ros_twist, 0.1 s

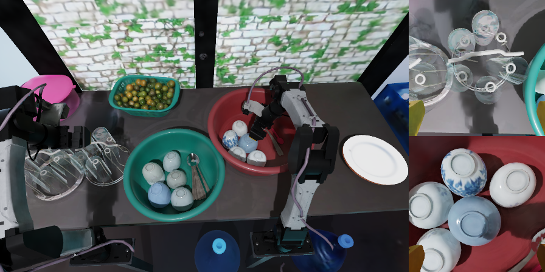R 417 -267 131, 14 37 -92, 91 -42 -3, 94. L 270 357 301, 45 0 -89, 2 -100 1, 94. Camera -125 -46 865, 57 -1 -82, -4 -100 -1

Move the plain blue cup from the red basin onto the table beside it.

right_twist: {linear: {x: 0.000, y: 0.000, z: 0.000}, angular: {x: -0.02, y: -0.01, z: 0.03}}
right_gripper: {position: 0.094}
left_twist: {linear: {x: 0.000, y: 0.000, z: 0.000}, angular: {x: 0.00, y: 0.00, z: 0.00}}
left_gripper: {position: 0.094}
